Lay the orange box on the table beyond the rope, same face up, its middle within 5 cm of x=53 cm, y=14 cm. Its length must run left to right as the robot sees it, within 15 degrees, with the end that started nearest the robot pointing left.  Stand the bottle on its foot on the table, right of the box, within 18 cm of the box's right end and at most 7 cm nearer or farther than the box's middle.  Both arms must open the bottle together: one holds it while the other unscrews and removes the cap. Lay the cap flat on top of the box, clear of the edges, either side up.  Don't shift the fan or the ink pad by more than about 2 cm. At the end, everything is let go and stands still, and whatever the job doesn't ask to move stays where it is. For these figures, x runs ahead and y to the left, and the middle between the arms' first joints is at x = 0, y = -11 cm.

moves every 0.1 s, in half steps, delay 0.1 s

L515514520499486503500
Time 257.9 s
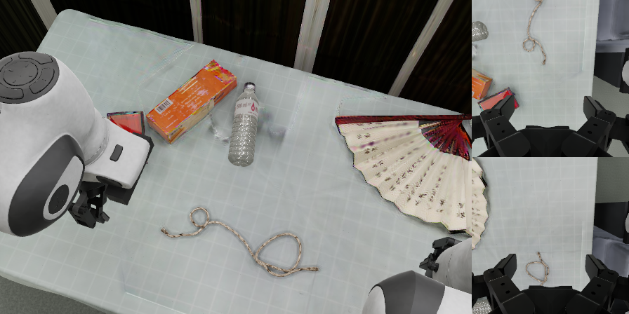C566 R567679272500600502466502406085e529597158 L451679313503600500468501405085e412596200

L531528542497470503500
L533530542497470503500
L543540553495464504500
L548546562493458504500
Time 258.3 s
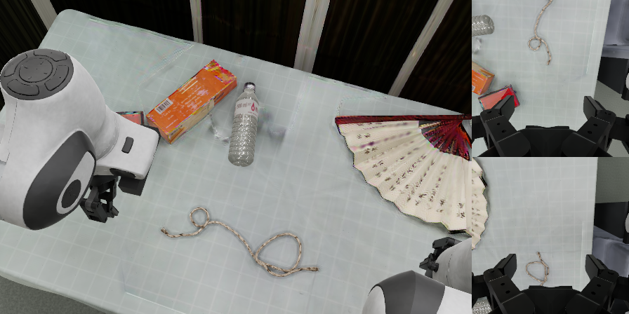C566 R567679272500600502466502406085e529597158 L454681317502600501478502403085e414594204

L541538554495466504500
L545542559493462504500
L549546564492458503500
L541536554494464502500
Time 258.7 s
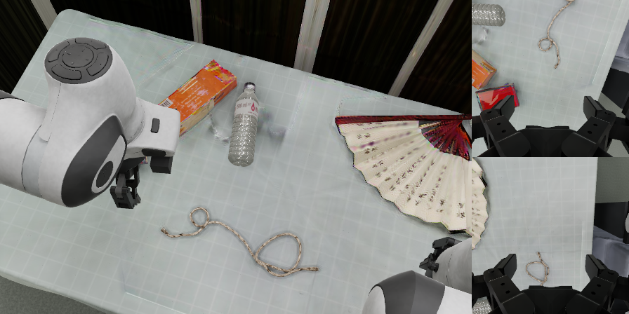C566 R567679272500600502466502406085e529597158 L459686324499600500495500400085e419590215

L547542558494460502500
L551544563492456503500
L543536553494464502500
L547542558494462502500
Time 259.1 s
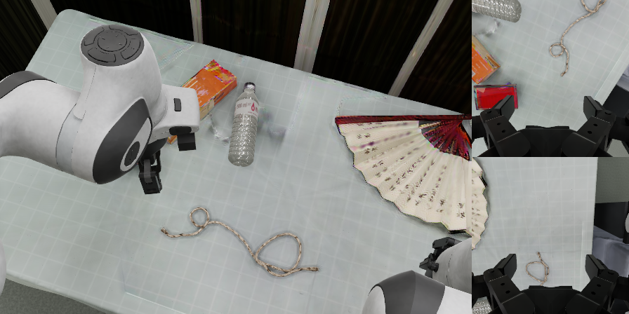C566 R567679272500600502466502406085e529597158 L465691331498600499513499401085e424589227

L549546566495458504500
L541538554495464504500
L544542561495462504500
L545546567496458506500
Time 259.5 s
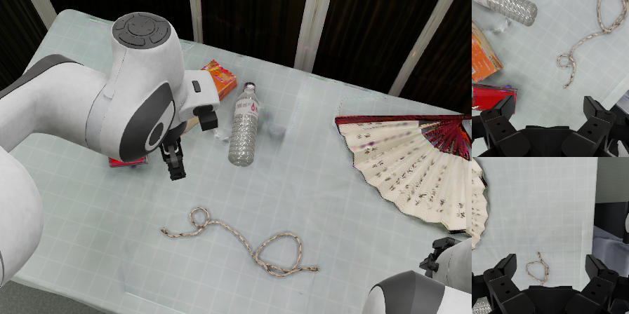C566 R567679272500600502466502406085e529597158 L471696338498600496531497405085e428588238

L536538558496466506500
L540544563496462508500
L544548568496458508500
L536540558496466508500
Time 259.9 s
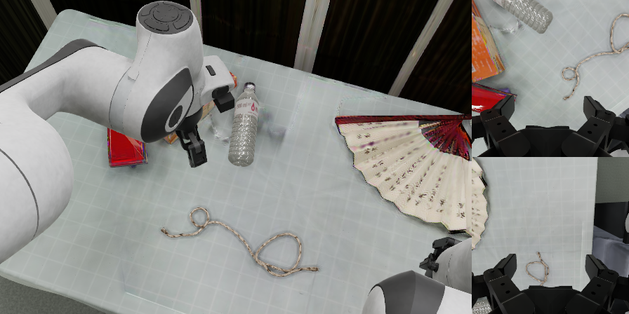C566 R567679272500600502466502406085e529597158 L476701345497600494548496412085e432590250

L542546562496464506500
L547548566496458506500
L539540554496466506500
L545544559496464508500
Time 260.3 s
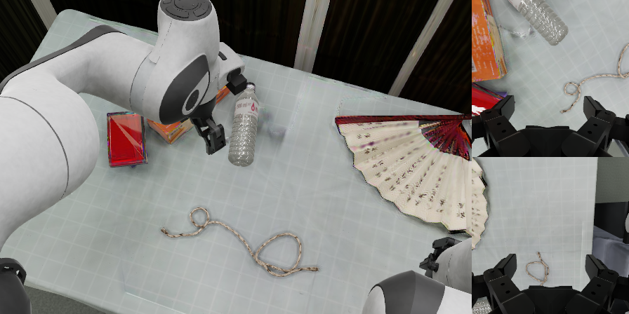C566 R567679272500600502466502406085e529597158 L482706353497600492563495423085e435593261

L549548564494460508500
L540540552494466508500
L542544556494464508500
L544548561492458509500
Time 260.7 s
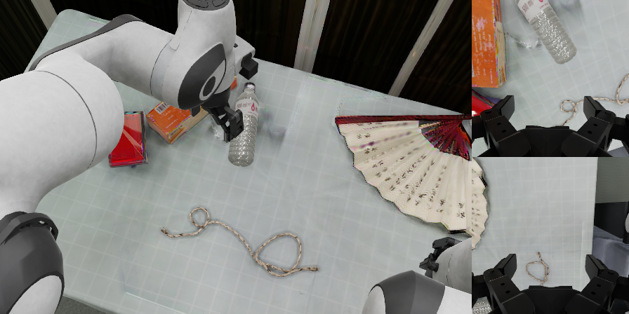C566 R567679272500600502466502406085e529597158 L488712361498600490576495435085e438598271

L533538550494466508500
L538542557493464511500
L542546562493460511500
L532538553493466511500
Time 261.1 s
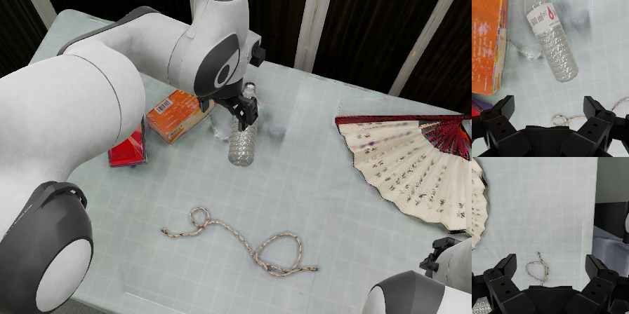C566 R567679272500600502466502406085e529597158 L494717368499599488586495450085e442604279

L535542556495466510500
L534542552495466510500
L533540550494466508500
L525530538494474508500
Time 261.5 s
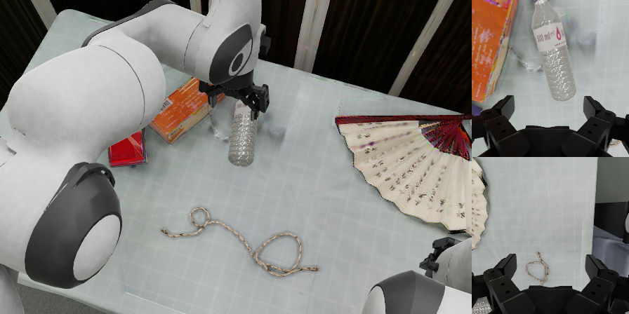C566 R567679272500600502466502406085e529597158 L499722375498599487594497465085e446612287

L523526532494478506500
L520524529494480506500
L520520527496480506500
L520520523495482504500
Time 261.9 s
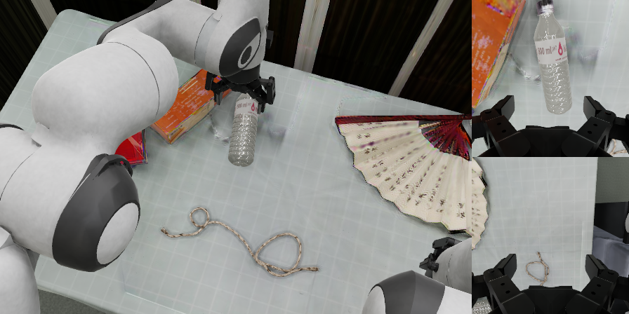C566 R567679272500600502466502406085e529597158 L502725379498599485597498474085e448617291

L519520519495484504500
L518518515495484504500
L517518513495486504500
L517516513495486504500
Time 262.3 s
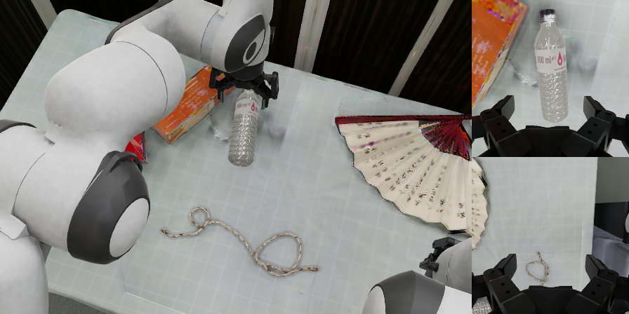C566 R567679272500600502466502406085e529597158 L504727383498599485598499480085e450621294

L514514510494488502500
L511512507494490502500
L507510502494492502500
L504508499494494502500
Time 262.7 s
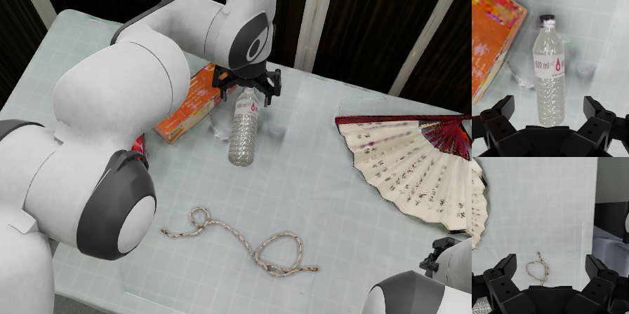C566 R567679272500600502466502406085e529597158 L505728384498599485599499484085e451624295

L506506498496494501500
L505506496496496501500
L505506496496496501500
L505506496496496501500
L503506497496496501500
L503506497496496501500
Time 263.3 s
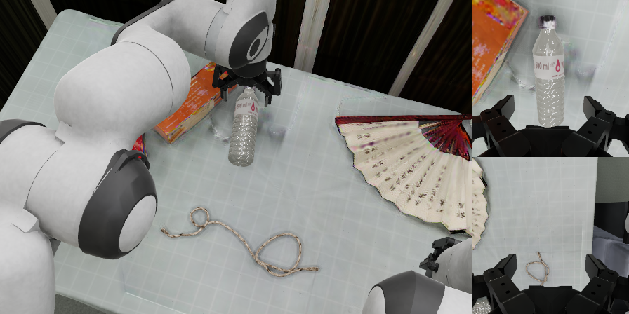C566 R567679272500600502466502406085e529597158 L505728384498599484599499485085e451624296

L503506497497496503500
L503504497
L503504497
L501504497
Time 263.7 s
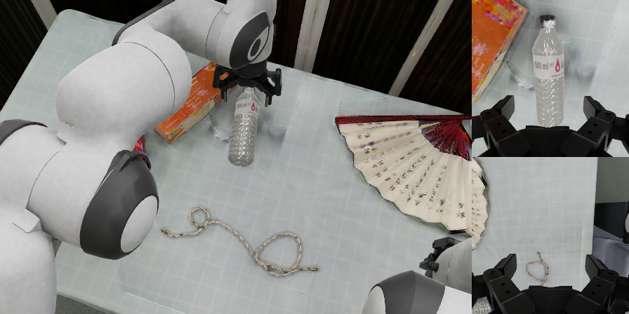C566 R567679272500600502466502406085e529597158 L505728384498599484599499485085e452624296

L501504497
L499504498
L499504498
L501504497
L502504499
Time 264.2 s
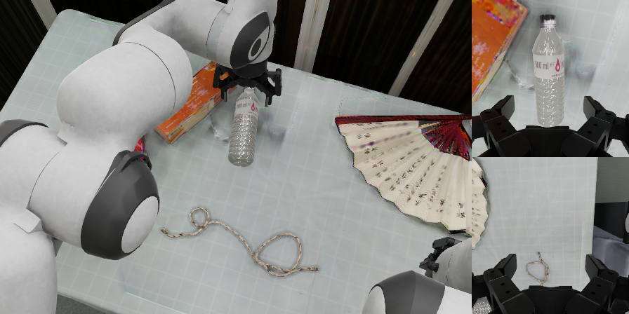C566 R567679272500600502466502406085e529597158 L505728384498599484599500486085e452625296

L504504499
hold
hold
hold
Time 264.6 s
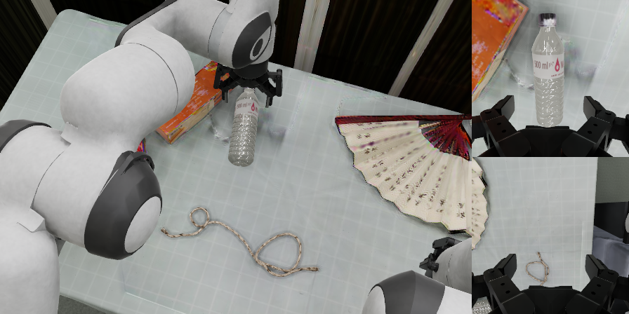C566 R567679272500600502466502406085e529597158 L506729384497599483599500486085e453625296

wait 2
L500524506
L500548513500496500500
L501570516
L504584520
L506584519
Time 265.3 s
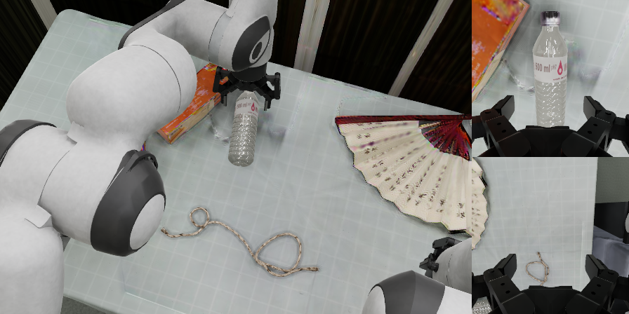C566 R567679272500600502466502406085e529597158 L505734384497598481599501488085e453628298

L508576516
L509560514
L509538514
L509528514
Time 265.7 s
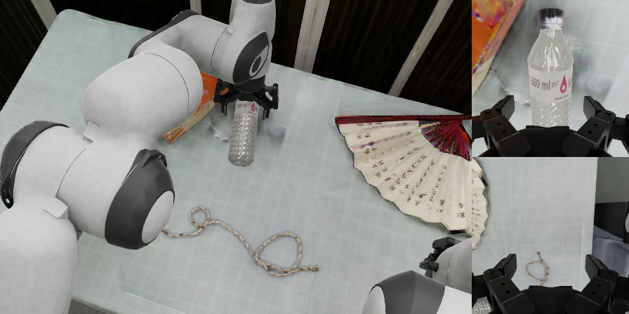C566 R567679272500600502466502406085e529597158 L505746385496598481599501488085e455634301

L506522513
L506522513
L506524511
L506524511
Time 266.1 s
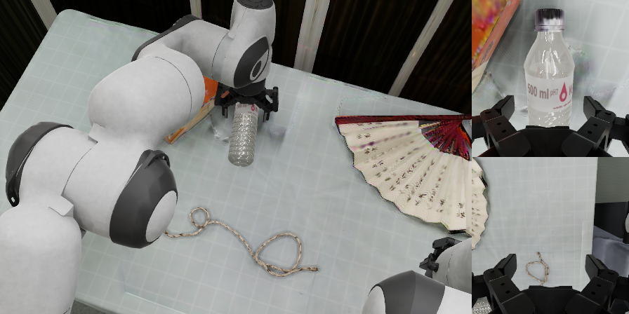C566 R567679272500600502466502406085e529597158 L505749385496598481599501488085e455637301

L506524511
L506524511
L505518509
L505512509
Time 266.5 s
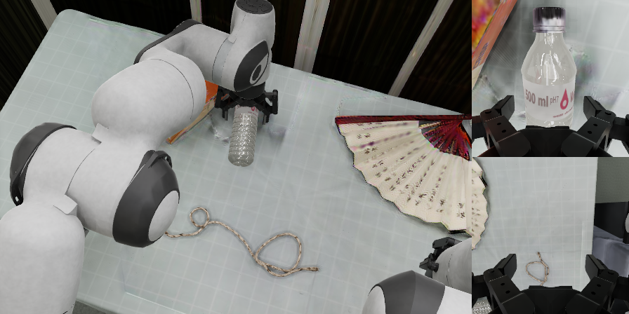C566 R567679272500600502466502406085e529597158 L505752385496598481599501488085e456638302

L505508509
L506504511
L504502511
L504502511
L505504509
L505504509
L504504507
L504504507
L504504507
L504504507
L504504507
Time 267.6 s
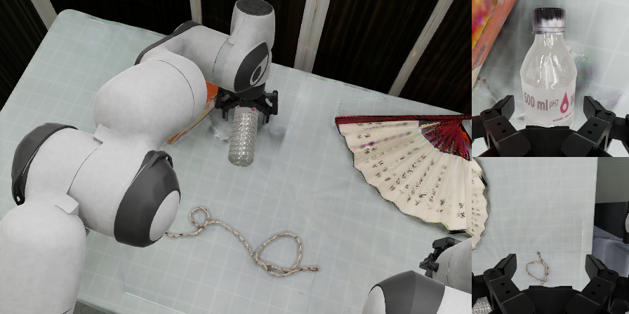C566 R567679272500600502466502406085e529597158 L505753386497598481599501488085e456639302

L502504506
L501504504
hold
hold
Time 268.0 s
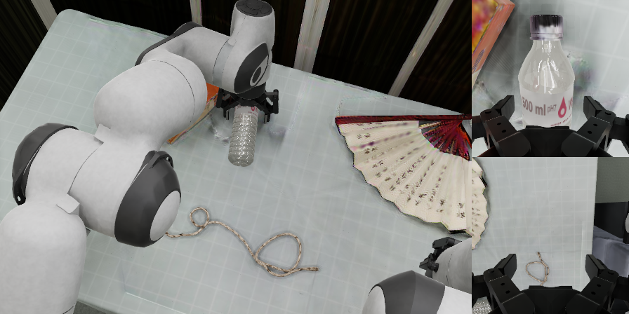C566 R567679272500600502466502406085e529597158 L506753387497598483599501489085e456639302

hold
hold
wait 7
L499498496499500498460
L499498498499500498460
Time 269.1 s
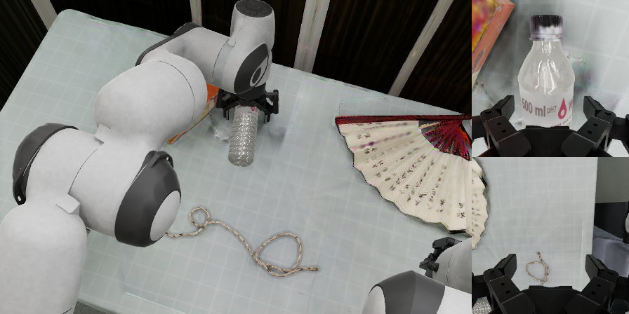C566 R567679272500600502466502406085e529597158 L506753387498599483599500489084e456639302

L497498499499500498460
L497496499500500500460
L497496499500500500460
L499496498500500500460
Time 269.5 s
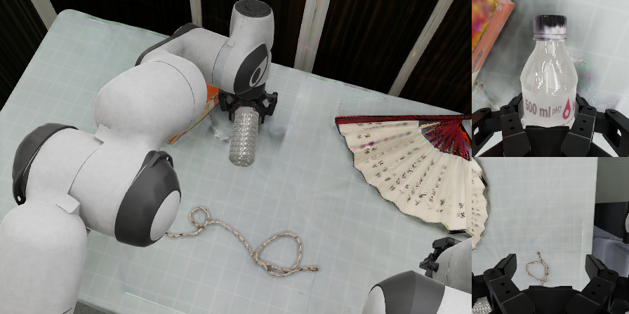C566 R567679272500600502466502406085e529597158 L506754387498599483599500489056e456639302

L499496498500500500460
L499496498500500500460
L499496498
L499496498
L499496498
L499496498
L499470498
L500446500
L501422497499504498490
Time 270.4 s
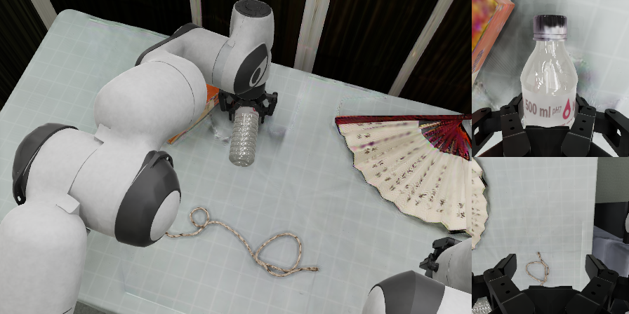C566 R567679272500600502466502406085e529597158 L506753387498599483599500489055e456639302

L503402495500508494490
L504396482499516485490
L507398470499524479490
L508408460499530471490
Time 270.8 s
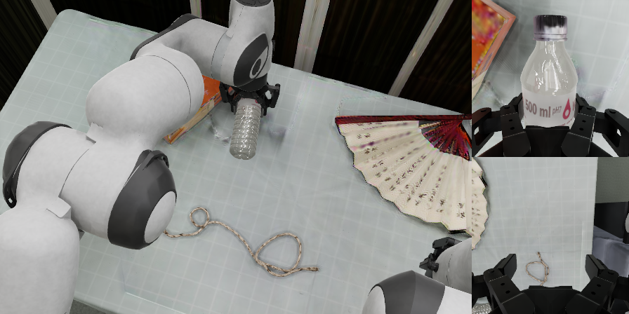C566 R567679272500600502466502406085e529597158 L507745388501599485599496485055e454634300

L508416455501536464490
L510424453502538461490
L511426450505538458490
L513428449510538459490
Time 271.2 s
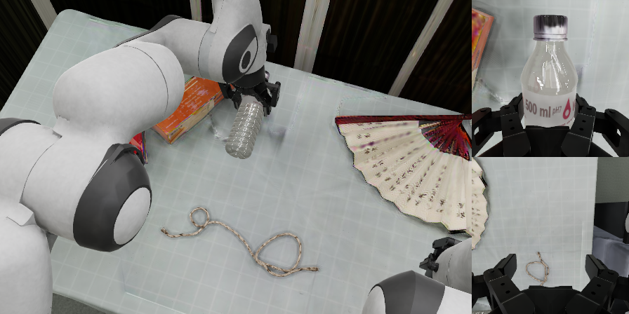C566 R567679272500600502466502406085e529597158 L510735383515598484593480468055e448624297

L516430448511538458490
L518432446514538460490
L519434443516536459490
L520436445518536458490
